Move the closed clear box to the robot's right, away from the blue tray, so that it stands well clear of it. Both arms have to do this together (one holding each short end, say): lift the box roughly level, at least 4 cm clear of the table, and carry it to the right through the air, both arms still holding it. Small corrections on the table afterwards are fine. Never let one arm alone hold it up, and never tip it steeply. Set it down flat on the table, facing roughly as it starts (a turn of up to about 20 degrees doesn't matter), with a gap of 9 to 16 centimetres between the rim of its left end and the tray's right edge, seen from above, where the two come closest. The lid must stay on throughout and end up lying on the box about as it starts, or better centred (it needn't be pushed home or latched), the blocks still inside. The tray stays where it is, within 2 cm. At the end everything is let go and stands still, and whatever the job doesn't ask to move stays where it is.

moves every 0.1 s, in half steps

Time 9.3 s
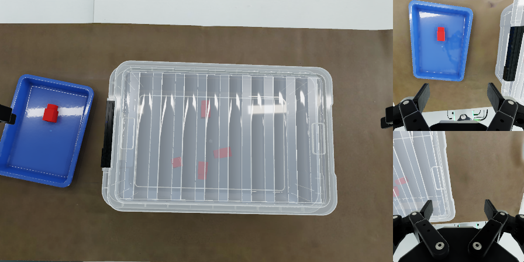C583 R599620264499600493599500488088e602573152 L394628269504600494599496491088e396575155

R502518500500500510500 L512516498500500488500
R502538498503500520500 L526532497499498478500
R504564498505500534500 L542556495499498462500
R508582494508498544500 L546572496500498452500
R510586488508498550500 L548578496502496446500
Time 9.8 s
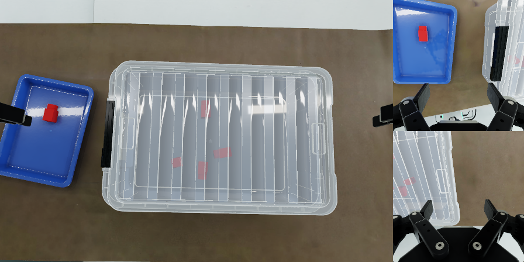C583 R600629266484598493598515488088e604573152 L402636268522597492597477492088e395575155

R507584480510498552500 L546578494502496444500
R501576478510498552500 L548572492502496444500
R497570480512498552500 L548568492502496444500
R493564482512498552500 L546564494502496444500
R493560484512500552500 L544562496502494444500
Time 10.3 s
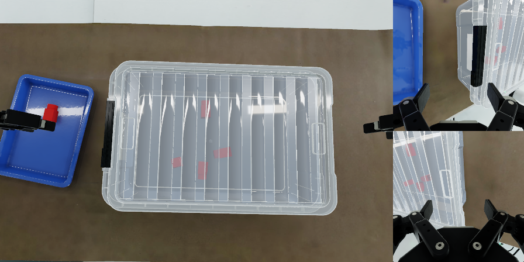C583 R600644264453588495588546489088e607573151 L412649267556582491582444495088e393575156

R494558488512500552500 L542560501502494444500
R494556494512500550500 L540558503502494444500
R492556500512500550500 L536554503502494446500
R492556504512500552500 L534550503502494444500
R490552506510500552500 L534542499500496444500
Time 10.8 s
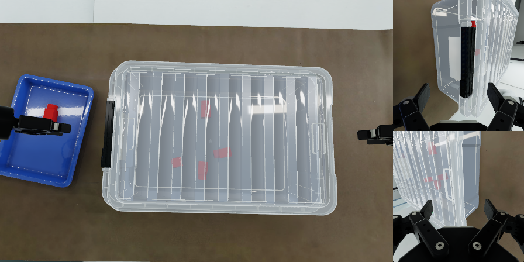C583 R599654262429570499570571492088e610574154 L420659266581558494558418498088e391577162

R490548504510498554500 L532536497500496442500
R490540504510498554500 L528532499500496442500
R490532504510500550500 L522528499500496446500
R492522506507500540500 L514520502501496458500
R492514506507500536500 L512514502501498462500
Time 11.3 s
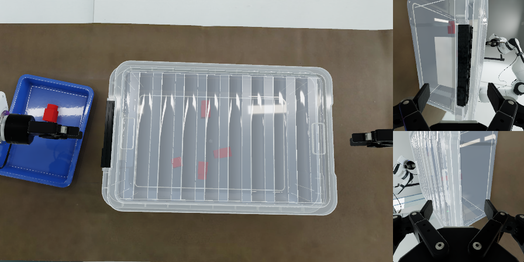C583 R597662261413549501549587494088e614577162 L426666266595531495531405500088e388581171

R490508506509500532500 L510506504501498464500
R492504506509500532500 L510502504503498466500
R494504506509500528500 L508504504503496470500
R494506506507502530500 L508506504503496468500
R494508506507502534500 L510506502501496464500
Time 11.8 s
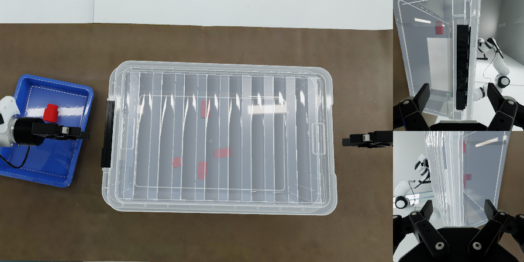C583 R595664261405533501533594496088e616580168 L428668266599511496511401501088e385586178

R494506506507502530500 L508504502501496468500
R498504506507502522500 L504502504501498476500
R500500508506502514500 L500498504502498486500
R500492510506502510500 L500492506504498492500
R500488510506502508500 L498488506504498494500
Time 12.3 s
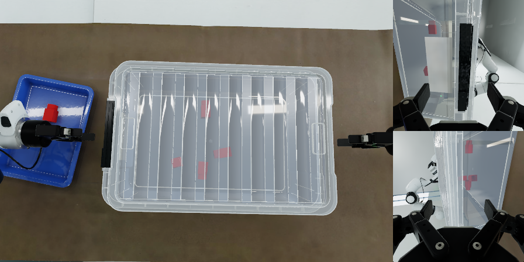C583 R594666261403524502524597497088e618583172 L429670265600502497502400502088e384589182

R502490508506500506500 L498486506504498494500
R502494506504500504500 L498486506504498494500
R502494506 L498488506504498494500
R502494506 L498488506504498494500
R502494506 L498488506504498494500
R502494506 L500488506504498494500
R502496506 L500488504
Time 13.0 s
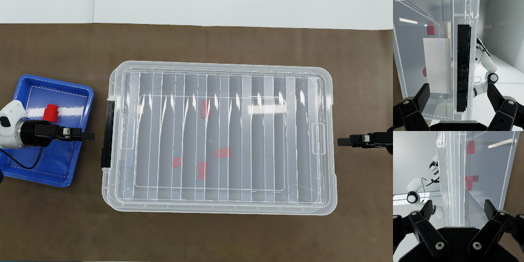C583 R594665261403523502523597498088e618583172 L429669265600501497501400501088e384589182

R502498506 L498492504
R502500504 L498494502
L498494502
R500502504 L500494502
R500504504 L500494502
R500504502 L500494502
L500496502
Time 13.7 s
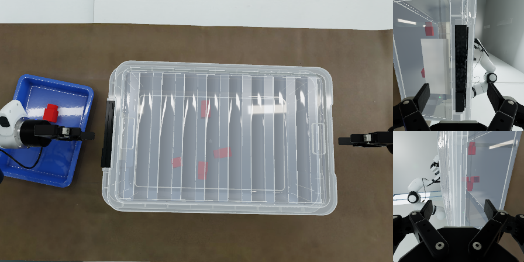C583 R595664262402522502522598499088e619583172 L429668266600499497499400500088e383589182

hold
hold
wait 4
R482504503 L514502502
R466506503 L526500503
R440512504 L548500502
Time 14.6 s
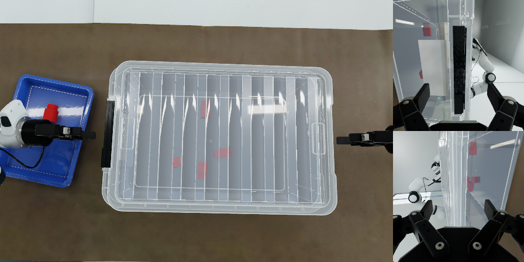C583 R593664263402521502521598500088e619583173 L431667266600498497498400500088e384589182

R422520505 L562502502
R414526501500502498487 L570508502498500504487
R414528497500502496487 L570510500498500506487
R432524492500504496487 L556508500498498508488
R450518490500504496500 L542506499498498508500
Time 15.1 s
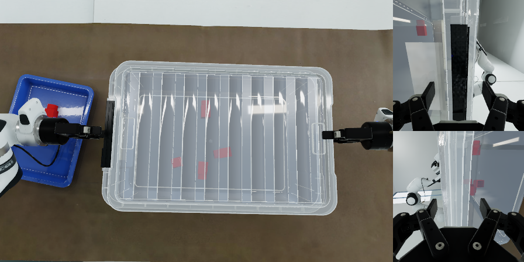C583 R579668265402519500519598500075e616583174 L442668266600496496496400500075e386589183

R474510489500506496460 L524504497500496508460
R488506488500506496460 L512504498500496508460
R494502488500506494460 L506502498500496508460
R496502488500506494460 L506502498500496508460
R496502488500504494460 L506502498500496508460
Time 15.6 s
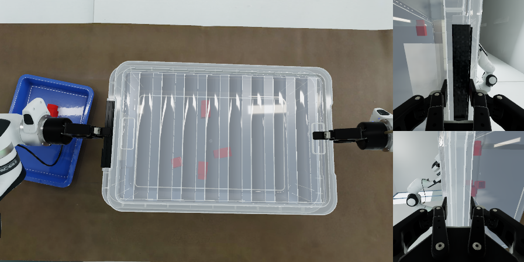C583 R577668265402519501519598500038e615583174 L443668267600496496496400500034e387589183

R494506488500504494463 L506502498500496508466
R494506488500504494463 L506500496500496508467
R494506488500504494463 L506500496500496508467
R494506488500504494490 L506500496500498508467
R494506488500504494490 L506500496500498506490
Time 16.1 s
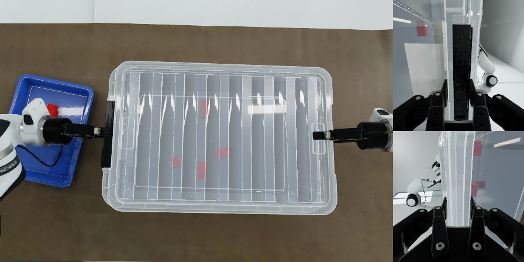C583 R577668265402519501519598500038e615583174 L443668267600496496496400500033e387589183

R494506488500504494490 L506500496500498506490
R494506488500504494490 L506500496500498506490
R494506488500502494490 L506500496500498506490
R496506488 L506500496500498506490
R496506488 L506500496500498506490
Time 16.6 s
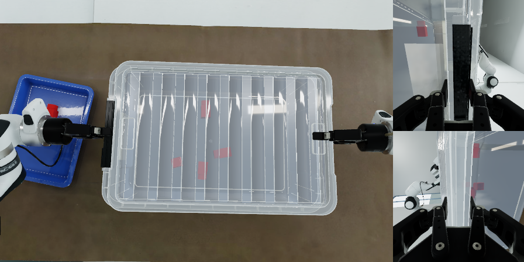C583 R577668265402520504520598500038e614582172 L443668267600497497497400500033e387589182

R496506488 L506500496500498506490
R496506488 L506500496
R496506488 L504500496
R498506488 L504500496
R500494488 L502488496
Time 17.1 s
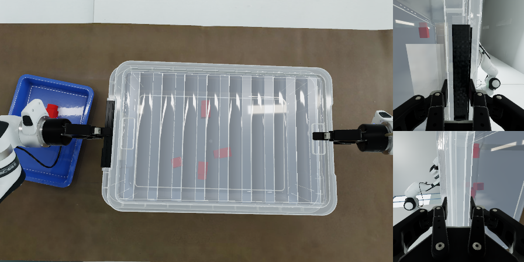C583 R577668264402521504521598500038e614581171 L443668267600499498499400499033e387587181

R502482488 L498478496
R502456490 L498452496
R502430492 L498424496
R502402494 L498398496
R502380496 L500378498
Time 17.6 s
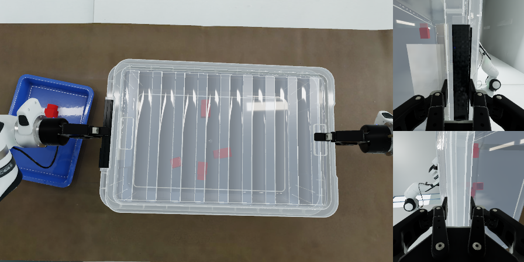C583 R577664264402521505521598500038e613580169 L443663267600500499500400499033e388585178

R504382496 L500382496
R504392494 L500396494
R504420496496496498490 L500424494496504496490
R504446496496494500490 L500446494496504494490
R504462498494494500490 L500462496496504494490
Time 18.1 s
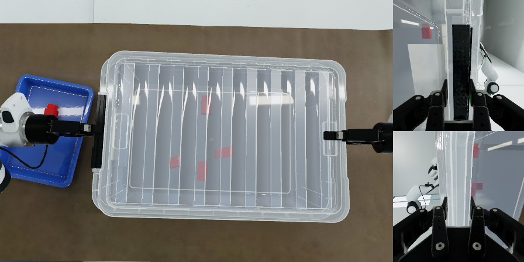C583 R577653263403522505522598501038e612577162 L443653267600502499502400498033e389581171

R506468498494494500490 L500466496496504494490
R506468500494494500490 L500466498496504494490
R506466500496494500490 L500464498496504494490
R506466500496494500490 L500464500496504494490
R504466502496496500490 L500464500496504494490
R504466502496496500490 L500462500496504494490
R504466502496496500490 L500462500496504494490
R504466502496496500490 L500462500496504494490
R504466502496496500490 L500462500496504494490
R504466502496494500490 L500462500496504494490
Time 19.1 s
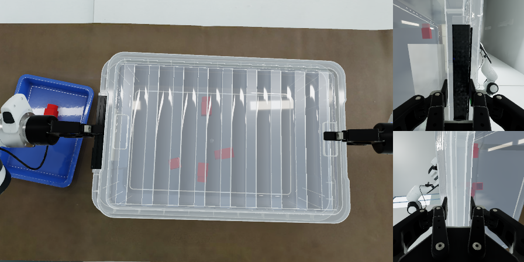C583 R577653263403522505522598500038e612577162 L443653266600502499502400499033e389581171

R504468502 L500464500498504494490
R504476500 L500470500500504494490
R504486498 L500476500500504496490
R504492498 L498482500
R504494498 L498482500
R504494498 L498482502
R504494498 L498482502
R502494498 L498482502
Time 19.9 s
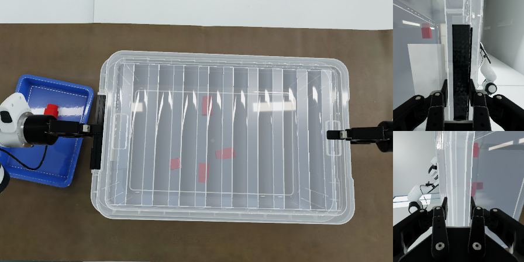C583 R577649263403523504523597499038e612576161 L443651266600501499501400500033e390581170

R502494500 L498482502
R502496502 L498482502
R502498502 L498484502
L498486502
L498488500
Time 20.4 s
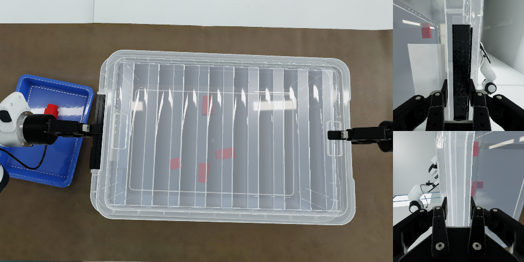C583 R577649263403522503522597499038e612576161 L443650266600501498501400500033e390581170

L498488500
L498490500
L498492502
R502502502 L498492502
R502504504 L498494502
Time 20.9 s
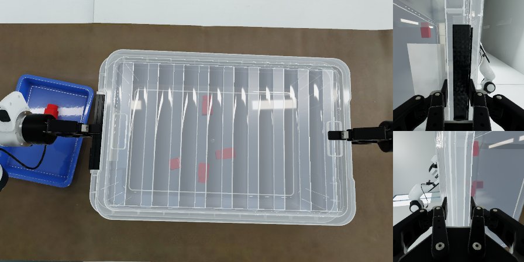C583 R577648263402522502522598499038e612576162 L443649266600500498500400500033e390581170

R502504504 L498496502
R502506504
R502506504
R502506504
R502506504
R502506504
R502504504
R502504502
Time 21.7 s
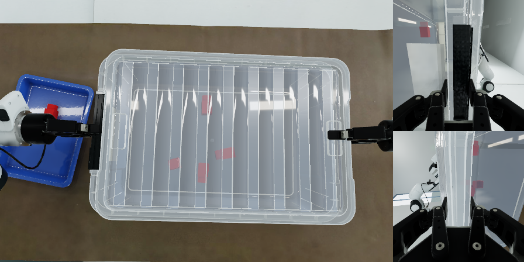C583 R577648263402521502521598499038e612577162 L443648266600500497500400500033e390581170

R502502502
R516502501 L512502504
R528502503 L526502505
R550506504 L550508506
R570512508 L568512508
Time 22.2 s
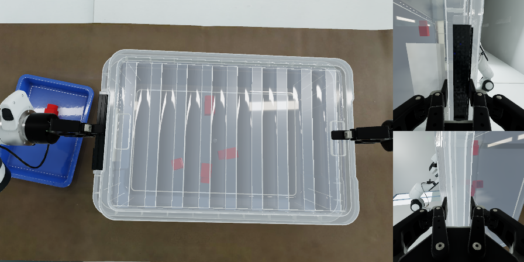C583 R579649263402521501521598499038e613577163 L445648266600499496499400501033e390581171

R568534510 L568534512
R560554510 L560556512
R538576509 L538578509
R518588509 L520592507504494500490
R506586508 L508592506504494500490
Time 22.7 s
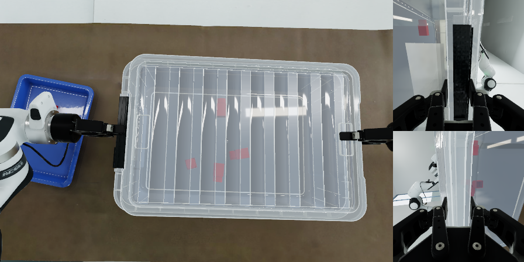C583 R589659263402521501521598497038e617581170 L455658266600499495499400502033e392584176

R502580508 L502586506504494500490
R500562506 L500570506504494500490
R500544506506502498490 L500554508504494502490
R500524506506502498525 L500534508506494502530
R500516508506504498525 L502520508504496504530
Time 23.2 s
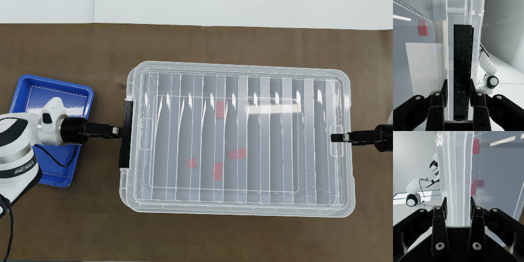C583 R589668263402520500520598498038e618584175 L455667266600498495498400502033e391587182

R500514508504504498525 L502516506504496504530
R502516508504504498520 L502518504504496504523
R500518506504504498507 L500528498502496506511
R500520504 L500536494500496508500
R500520502 L502538494500496508500
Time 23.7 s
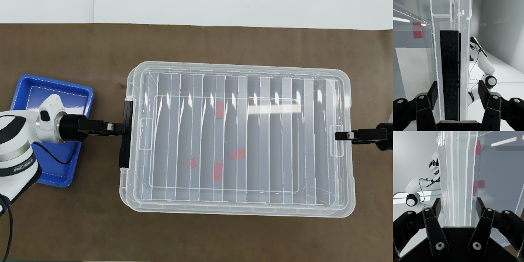C583 R590667264402521500521598499063e618584175 L455665268600496495496400500064e391588182

R500522502 L500538494500496508500
R500522502 L500538492500496508500
R500522502 L500538492500496508500
R500522502 L500538492500496508500
R500522502 L500538492500496508500
R514514502502504498525 L490536492500496508524
R526504499500504498525 L478532493500496508524
R548494498500504500524 L462528493500496506524
R566486496500502500512 L448526492500498506512
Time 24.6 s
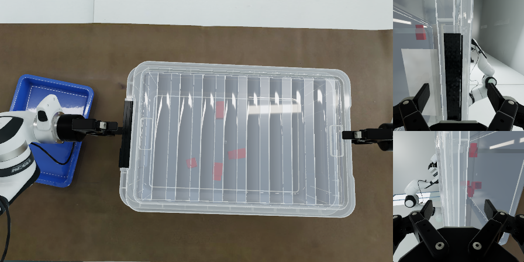C583 R593668264402522503522598499088e619585175 L453665269600497498497400500088e391588182

R556486496 L456526488500500506500
R554484496 L455522486500502506500
R548486496 L459520483500504506500
R544486496 L461518483500504506500
R536488499 L469518485500504504500
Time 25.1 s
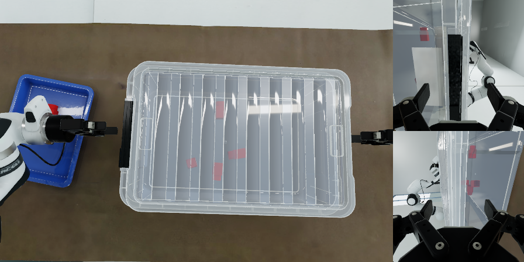C583 R603666264402522504522598500088e622585175 L446666269600497499497400500088e388588181

R530486499 L474512487500504504500
R524486497 L478510487500506506500
R520484497 L480508487500506506500
R518484497 L480508489500506506500
R518482497 L480506489500504506500
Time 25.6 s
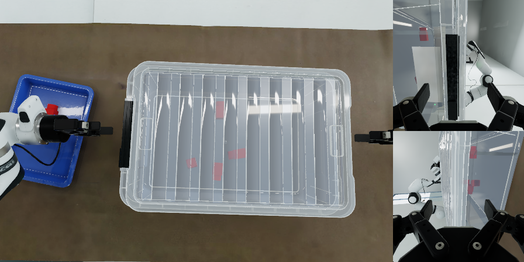C583 R606664264402521504521598501088e623586175 L443665269600496499496400500088e387588181

R520482497 L480506489500504506500
R518484495 L482506487500504506500
R514488496494498500500 L486508486500506506500
R510492498494498500500 L488510486498506508500
R506494498492498500500 L490512486498504508500
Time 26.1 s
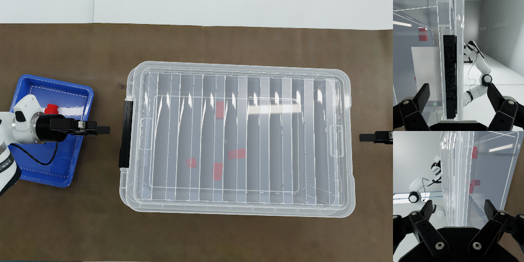C583 R609662264402522504522598502088e624586175 L441663269600496499496400500088e387588181

R504494498492498500500 L492512486498504508500
R504494498492498500500 L492514486500504506500
R504494498492498500500 L492514486500504506500
R504494496492498500500 L492514486500504506500
R504494496492498500500 L492514486500504506500
R504496498 L492514486500504506500
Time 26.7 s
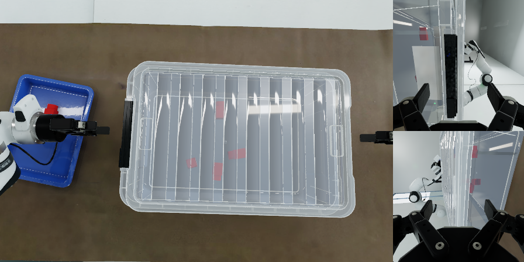C583 R609661264402522503522598501088e624586175 L441664269600497499497400500088e387588181

R504496498 L494510488500504506500
R502498498 L496506492
R502498498 L498502496
R502496498
R502496498
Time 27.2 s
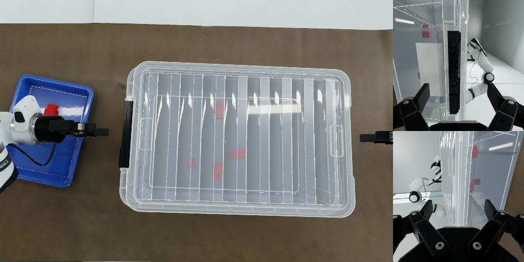C583 R609662264402522503522598501088e624586175 L440665268600499497499400500088e387587181

R502496498
R502496500
R502496500
R502498500
hold
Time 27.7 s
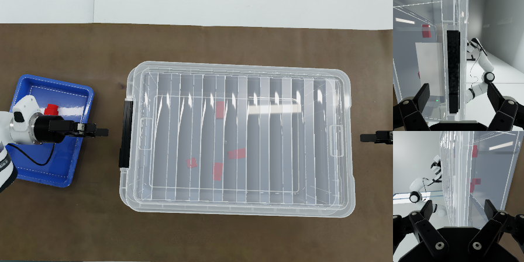C583 R609661264402522503522598500088e624586175 L440665268600499497499400500088e387587181

hold
hold
hold
hold
hold
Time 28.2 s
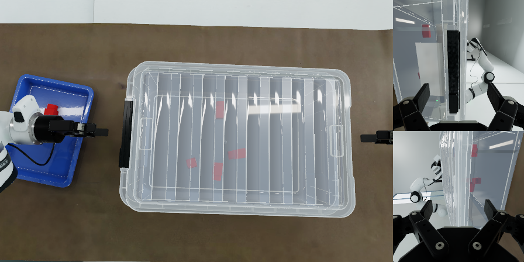C583 R609661264402522502522598499088e624586175 L440665268600499497499400500088e387587181

hold
hold
hold
hold
hold
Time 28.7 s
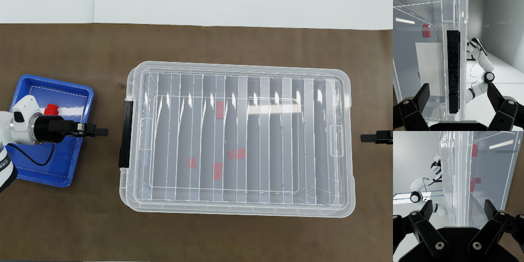C583 R609661264402522502522598499088e624586175 L440665268600499497499400500088e387587181

hold
hold
hold
hold
hold
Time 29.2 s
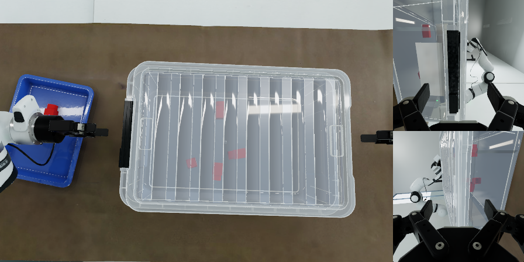C583 R609661264402522502522598499088e624586175 L440665268600499497499400500088e387587181

done
